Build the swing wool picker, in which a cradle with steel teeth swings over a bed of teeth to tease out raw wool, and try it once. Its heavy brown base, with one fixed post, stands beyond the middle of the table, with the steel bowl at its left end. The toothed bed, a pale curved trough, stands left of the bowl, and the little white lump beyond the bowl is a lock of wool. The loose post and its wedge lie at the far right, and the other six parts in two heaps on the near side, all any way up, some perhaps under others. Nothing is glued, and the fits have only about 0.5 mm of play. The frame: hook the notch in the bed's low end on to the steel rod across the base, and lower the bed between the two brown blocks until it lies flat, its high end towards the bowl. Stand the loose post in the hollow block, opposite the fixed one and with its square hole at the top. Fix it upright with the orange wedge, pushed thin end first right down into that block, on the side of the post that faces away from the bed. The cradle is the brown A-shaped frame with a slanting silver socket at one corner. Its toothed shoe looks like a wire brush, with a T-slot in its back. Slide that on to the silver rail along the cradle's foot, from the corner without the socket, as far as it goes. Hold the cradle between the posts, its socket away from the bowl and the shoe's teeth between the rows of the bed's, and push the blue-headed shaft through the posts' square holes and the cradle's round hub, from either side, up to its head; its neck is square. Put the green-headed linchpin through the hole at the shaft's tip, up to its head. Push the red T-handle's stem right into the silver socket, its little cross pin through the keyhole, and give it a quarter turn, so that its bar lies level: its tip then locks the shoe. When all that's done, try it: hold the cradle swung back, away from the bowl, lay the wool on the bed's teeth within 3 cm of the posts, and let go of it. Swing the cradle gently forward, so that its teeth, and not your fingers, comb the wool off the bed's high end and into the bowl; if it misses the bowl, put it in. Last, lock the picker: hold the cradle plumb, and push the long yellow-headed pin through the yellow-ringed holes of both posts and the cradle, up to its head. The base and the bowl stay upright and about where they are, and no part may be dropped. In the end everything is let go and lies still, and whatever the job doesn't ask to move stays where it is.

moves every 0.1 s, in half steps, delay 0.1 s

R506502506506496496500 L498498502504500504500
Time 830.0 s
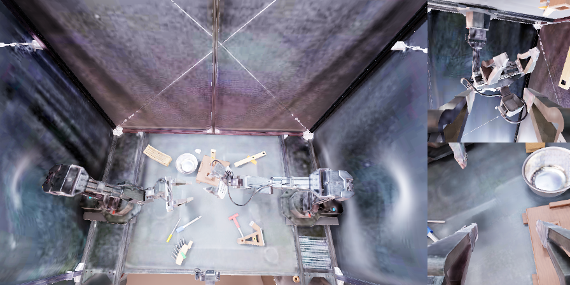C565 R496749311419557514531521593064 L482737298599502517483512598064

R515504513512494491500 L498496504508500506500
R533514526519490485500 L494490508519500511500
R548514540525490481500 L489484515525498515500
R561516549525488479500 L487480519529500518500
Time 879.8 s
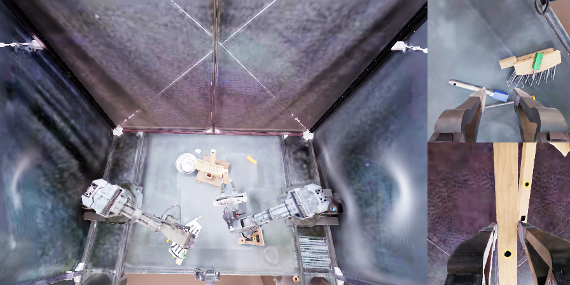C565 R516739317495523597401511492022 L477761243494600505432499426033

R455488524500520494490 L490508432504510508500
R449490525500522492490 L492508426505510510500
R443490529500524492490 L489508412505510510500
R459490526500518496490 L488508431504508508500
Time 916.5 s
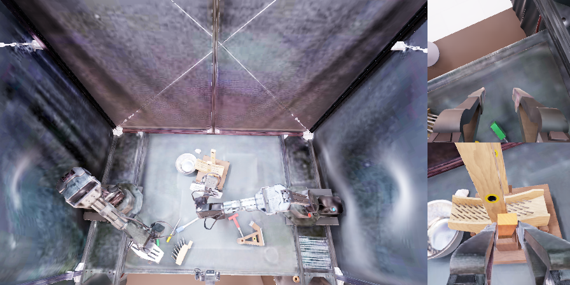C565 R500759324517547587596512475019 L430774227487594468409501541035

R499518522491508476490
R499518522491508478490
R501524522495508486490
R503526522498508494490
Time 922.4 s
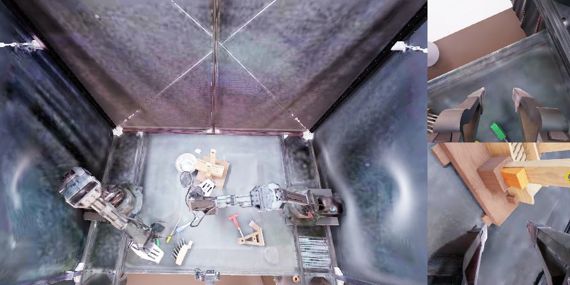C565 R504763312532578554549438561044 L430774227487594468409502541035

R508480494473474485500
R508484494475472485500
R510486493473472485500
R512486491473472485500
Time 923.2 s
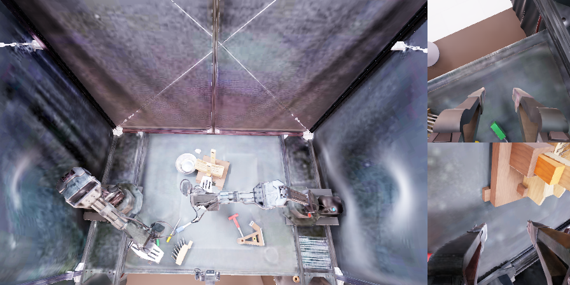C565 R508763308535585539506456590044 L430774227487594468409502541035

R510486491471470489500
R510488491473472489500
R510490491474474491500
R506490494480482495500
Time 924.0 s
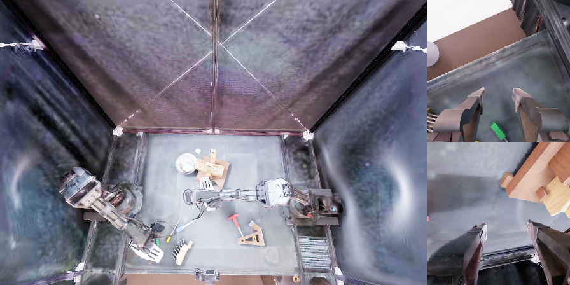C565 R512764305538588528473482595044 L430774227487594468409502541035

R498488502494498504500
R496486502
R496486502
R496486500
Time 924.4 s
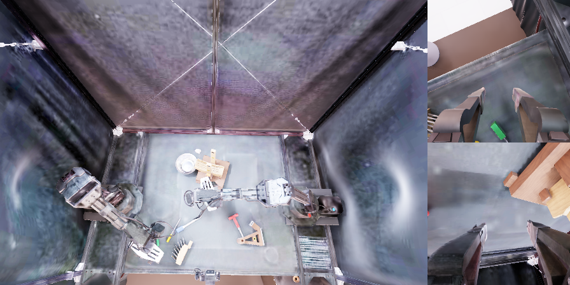C565 R512764304538589527472484595044 L430774227487594468409502541035

R496488502
R498494500
hold
hold
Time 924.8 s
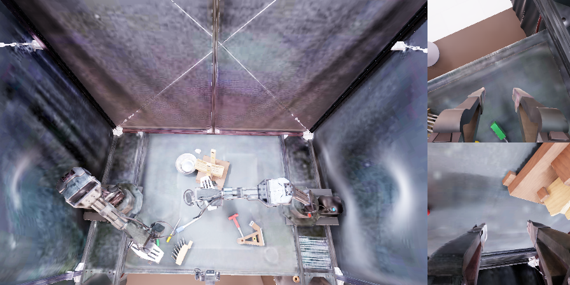C565 R512762305536590526473484595044 L430774227487594468409502541035

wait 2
R506502496490488495500
R512504491481476489500
R515504487475470487500
R517504485473468487500
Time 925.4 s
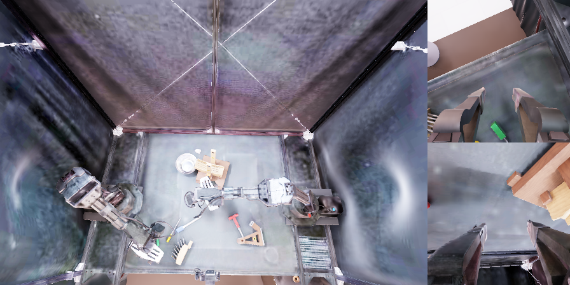C565 R513763303538590522461494592044 L430774227487594468409502541035

R519506483471468487500
R521506483471468487500
R521508483469468488500
R521506483469468490500
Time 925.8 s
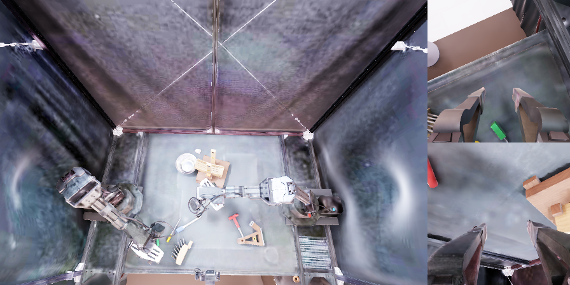C565 R517764300541590513441515579044 L430774227487594468409502541035

R519506483469468490500
R521508483469468490500
R521508481470468492500
R523508481468468492500
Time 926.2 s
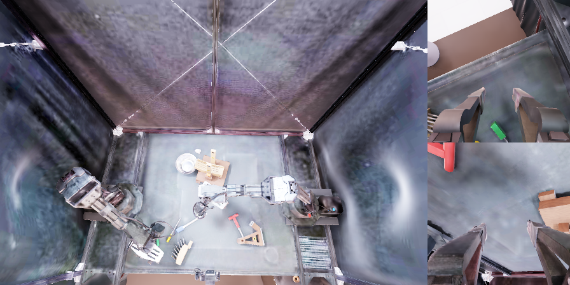C565 R520765298544590506429530564044 L430774227487594468409502541035

R523508481468468492500
R523512481468470492500
R523512481468470494500
R523510479466470494500
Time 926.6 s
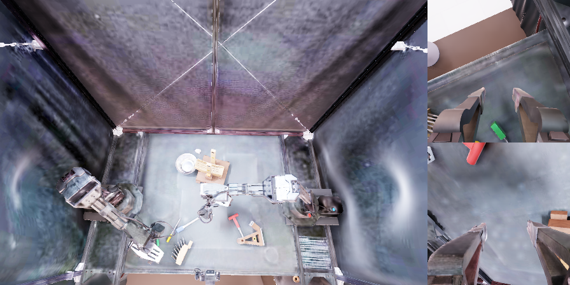C565 R523766295547588498420544541044 L430774227487594468409502541035

R525510477466470494500
R525510477466470494500
R525512477464470496500
R525512479464470496500
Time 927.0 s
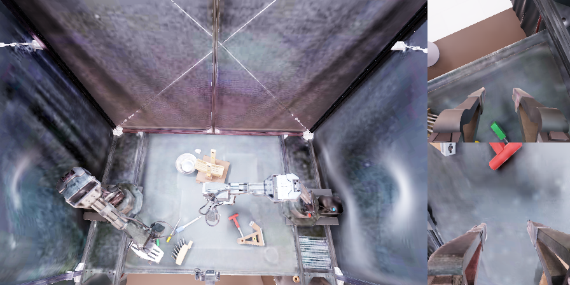C565 R527767291550586489416552515044 L430774227487594468409502541035

R527512479464472496500 L502500502
R527512477464472496500 L504498502
R529514474462472496500 L526488509
R529514474462474496500 L545478516
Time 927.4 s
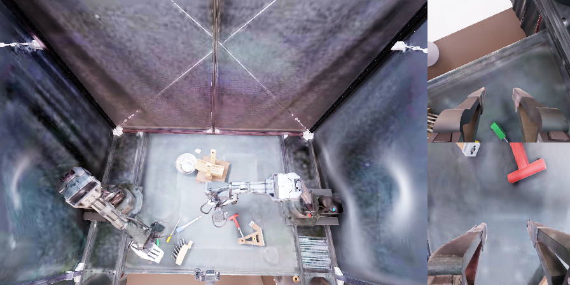C565 R531769288554582480416553488044 L431773227487594468409501541035

R525514477466478498500 L565478525
R523512481470482498500 L572480530
R521512481472484497500 L578482530
R515508485482490497500 L553488521
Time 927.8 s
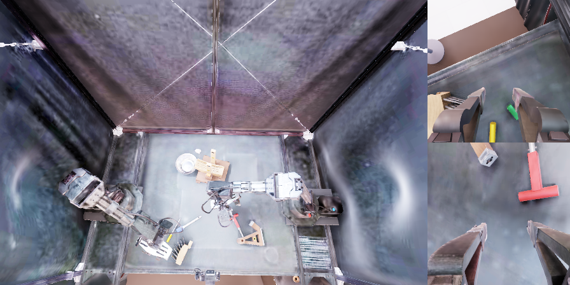C565 R535771285557577473419548467044 L443769232487594468409502541035

R515510485482490497500 L553494523
R519510485478488497500 L559498525
R521514483474486497500 L576496532
R517510487480490497500 L557498525
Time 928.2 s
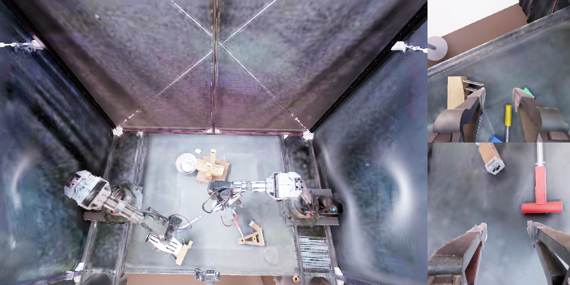C565 R537772283559574468422544456044 L453768236487594468409502541035

R519512485480490497500 L557502523
R519514485476488497500 L565508525
R521514483474488497500 L576510530
R517512487482492497500 L557506525
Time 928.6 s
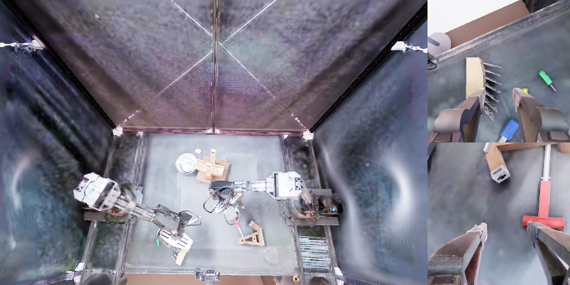C565 R539772281561571464425536445044 L464769240487594468409501541035

R519516485478492495500 L555512525
R523518483474488497500 L561518525
R525520483472488495500 L568520528
R529522478468486496500 L557520525
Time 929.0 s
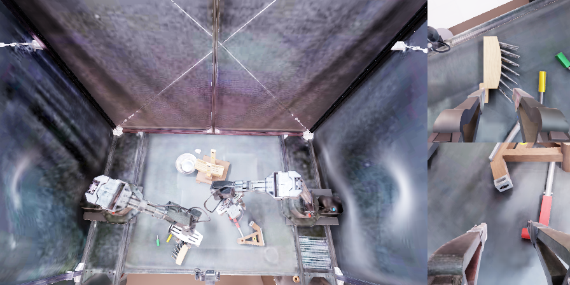C565 R542773278562566458429525434044 L475772245487594468409501541035

R535524474462486496500 L547518520
R539526472458486496500 L529510513
R537526474460488496500 L516502505
R529522478470492494500 L506498502
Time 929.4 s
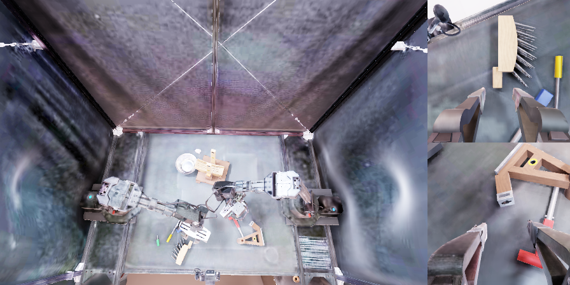C565 R546776274565558451435509424044 L479774247487594468408501540035

R525520483476494493500
R523518485478496493500 L504498502
R523516485480496493500 L502498500
R523516487482496493500 L504498500
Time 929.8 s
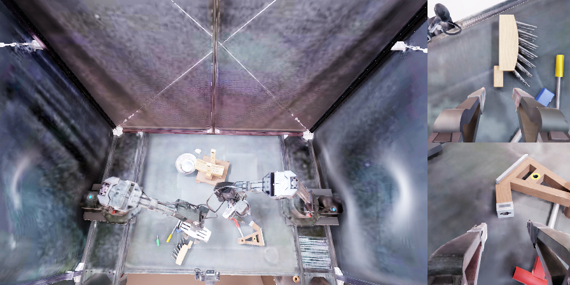C565 R549777272567551446438497421044 L480774247487594468409501541035

R519514489486498495500
R519514489486498493500
R519516489484498493500
R516514491488498493500
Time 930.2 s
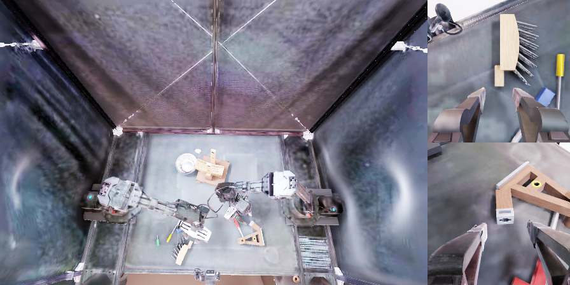C565 R551778270567548444440491421044 L480774247487594468409501541035

R512512493494500492500
R512508495496500492500
R512508497496500492500
R512508497498500492500
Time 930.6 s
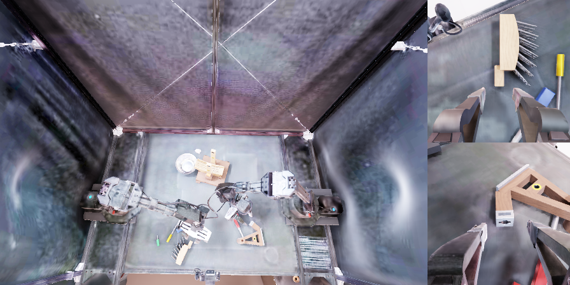C565 R551778270568547443440489420044 L480774247487594468409501541035

R510508497498500492500
R508506498498500494500
R506502498
hold
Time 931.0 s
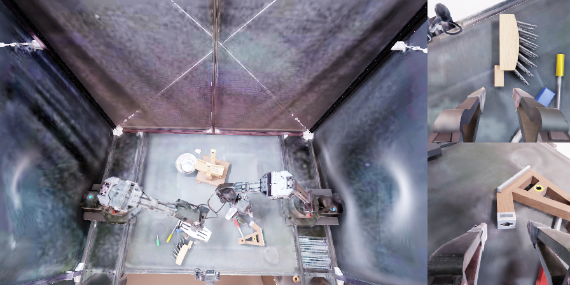C565 R552779270569544442440490421044 L480774247487594468409501541035

hold
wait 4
R506506492 L498510496
R513512483500500502500 L493522488
R517514479 L491534484498498502500
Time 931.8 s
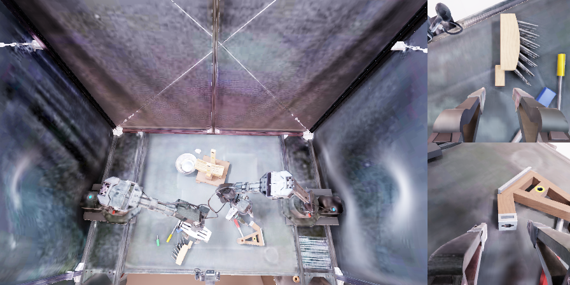C565 R553780269569543442439490421044 L481775247488594468409502540035

R517514479 L485538483
R513508481 L483530485
R511504481 L485524487
R511502483 L485522489
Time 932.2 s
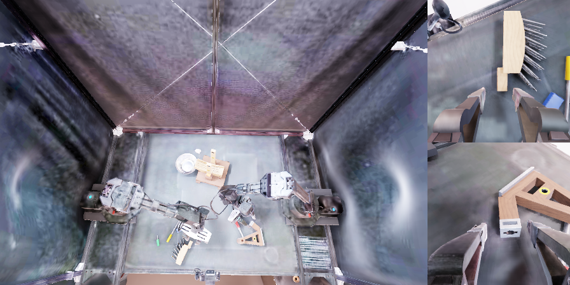C565 R557783267569543441439491421044 L480780245488594467408502539035

R511504483 L485524491
R507502486 L486520493
R507500486 L485518491
R507500486 L485520491
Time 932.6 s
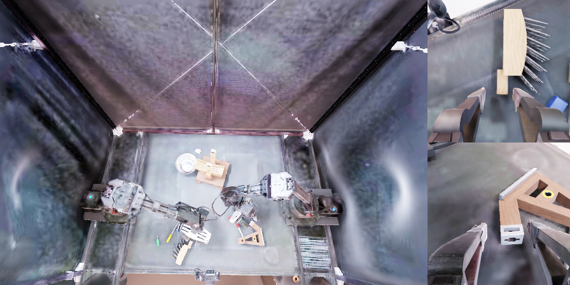C565 R558784265569543441439491422044 L480782244488594467408502539035

R509500485 L485520491
R505498488 L485516491
R501498490 L486510493
R498496492 L488510495
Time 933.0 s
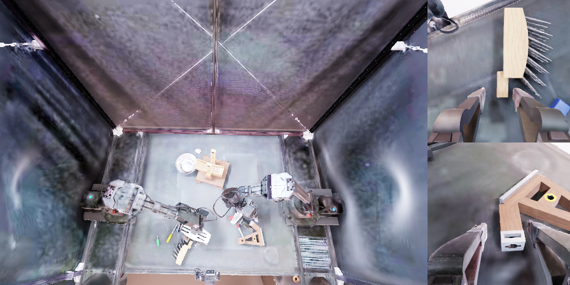C565 R559785264569543441439491421044 L480783244488594467408502540035

R498496494 L488506495
R500496494 L488506495
R500494494 L490506497
R500496494 L496502498
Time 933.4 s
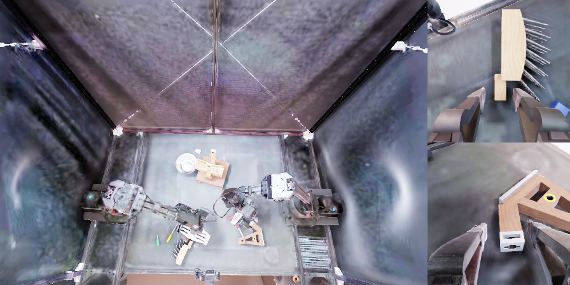C565 R559784264569544442439490421044 L478784243487594467408501540035

R498498496 L498504500
hold
hold
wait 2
R500500500500500500466 L500500500500500500470
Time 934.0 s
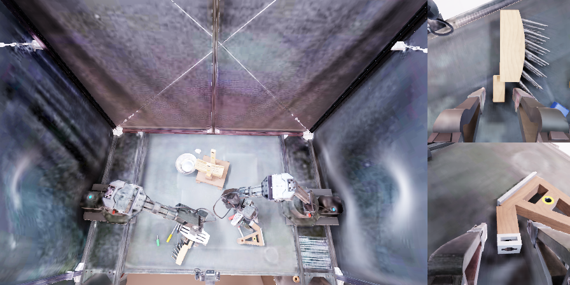C565 R559784263569544442440490421044 L478784243487594467408501540035

R500500500500500500466 L500500500500500500470
R500500500500500500478 L500500500500500500482
R500500500500500500489 L502498500500500500492
R500500500500500500489 L500500500500500500492
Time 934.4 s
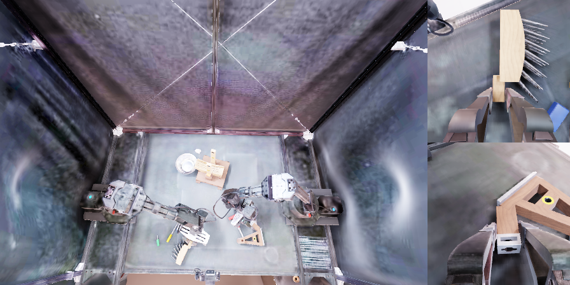C565 R559784263569544442440490421022 L478784243487594467408501540015

R500500500500500500489 L500500500500500500492
R498480502502502500490 L500480504
R498460502504504500490 L502462508502496498490
R492444502508512504490 L507438518501492488490
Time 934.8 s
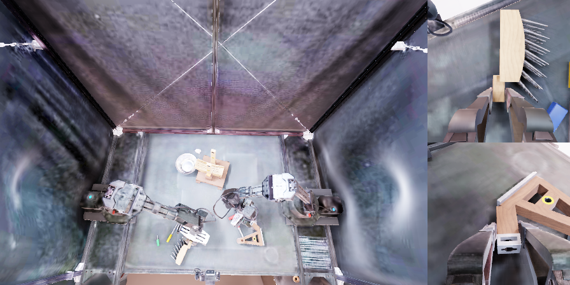C565 R559780263567546442439491421022 L477782244486594468408500540015

R492440500514518507490 L515418525499486476490
R486452501519528511490 L518426537498482466490
R482468503523534513490 L519442549498476462490
R478478505525536513490 L519452559498474460490
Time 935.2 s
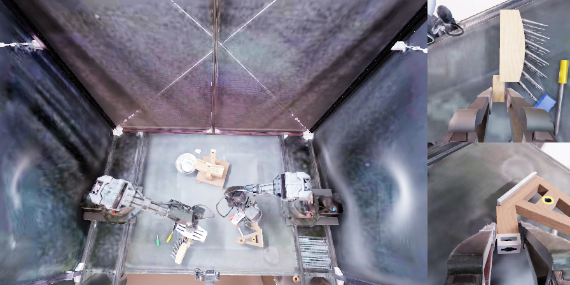C565 R557773263557556440430495429022 L479773248503594467407514533015

R478480505525538513490 L519456559500474458490
R478482503525536513490 L519458559500474458490
R478482503525536513490 L519458557502476458490
R478482505525536515490 L519458559502476458490
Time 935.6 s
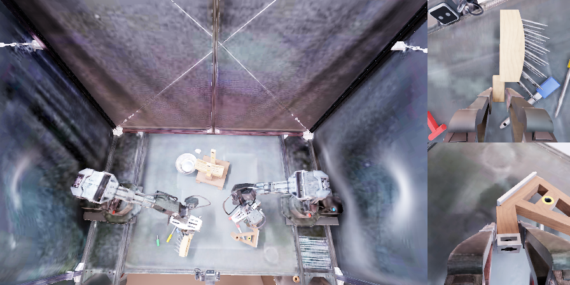C565 R553769263539570440417499445022 L481767256529591469409536520015

R478482505525536515490 L517458559504476458490
R478484501525534515490 L517458561504478458490
R480484501527534513490 L517458561504478458490
R480484501527534513490 L515456559506480458490
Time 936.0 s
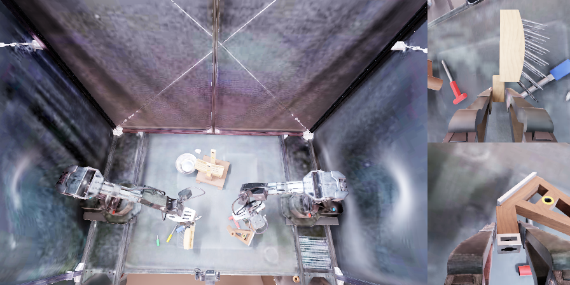C565 R550766264519582446407498464022 L483761265553581476418556510015

R480484501525532515490 L515456557506480458490
R478484501525532515490 L515456557508480460490
R476486503527534515490 L515458561508478460490
R476484501527534515490 L516456567508478460490
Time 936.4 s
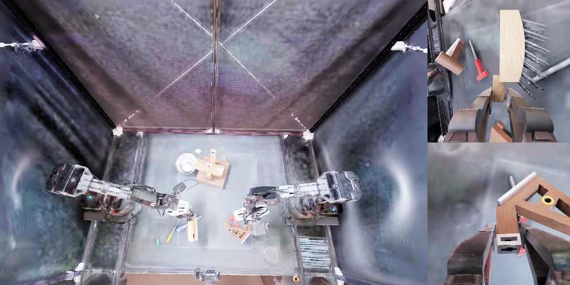C565 R547762264502590457401494484022 L485755273573567485433574504015

R476484501527532515490 L516458569510476459490
R476484503525532515490 L516458573510474461490
R474482501525532517490 L516460575512474461490
R474484501527530515490 L514460579514472463490
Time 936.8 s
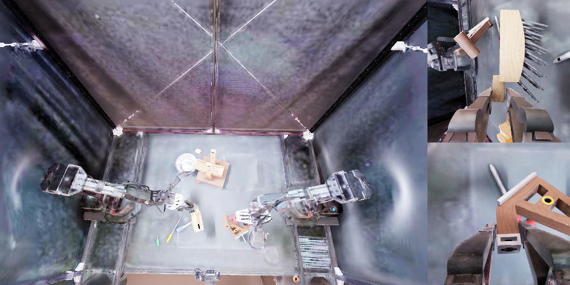C565 R544758265485596476401486506022 L488747285588547501453588500015

R474482501527530515490 L512460583516470463490
R470480502527530517490 L512456581516472463490
R466474502527530519490 L510458580518472465490
R464472500527530519490 L510460576518474467490
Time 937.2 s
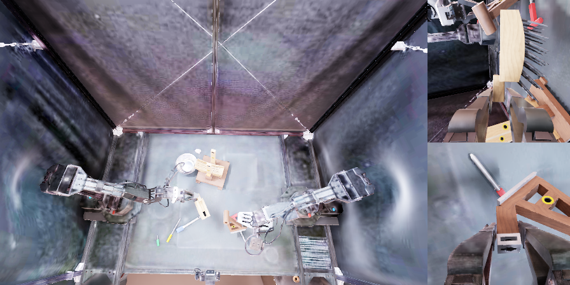C565 R541755266475597496406477523022 L490740298595526519473596502015

R464472500527530519490 L510462574520474469490
R464474500529530516490 L517466557519476473490
R464474500529530516490 L522472539517478475490
R464474498529530516490 L527482513513486483490
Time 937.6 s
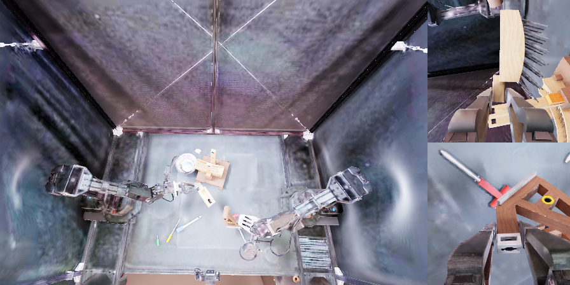C565 R538751266468593518415464537022 L492735307594509533487599508015

R464474498529530516490 L532484490509492487490
R466474500529530516490 L523490489506496494490
R466474498529530518490 L516490493504498496490
R466474498529532518490 L510492501
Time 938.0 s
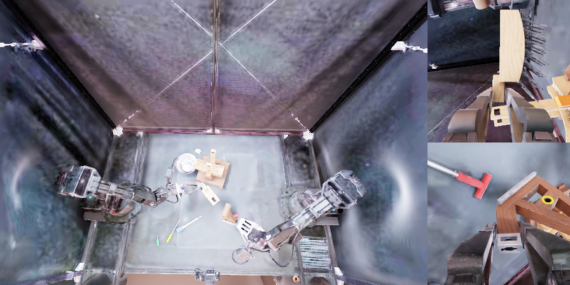C565 R535748267466586537425451545022 L494735305593506536490599510015

R466472498529532518490 L508490504
R466472500529532516490 L508490502
R466472498529532516490 L508490502
R468472498527530517490 L506492502
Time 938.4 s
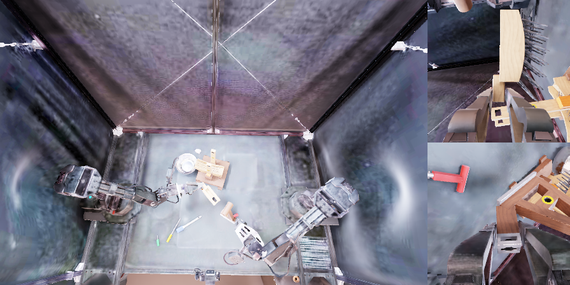C565 R532743267469576558439438549022 L495734305593505536491599510015

R470476498525528517490 L502496502
R474480497519522515490
R476480497517520513490
R476480497517518513490
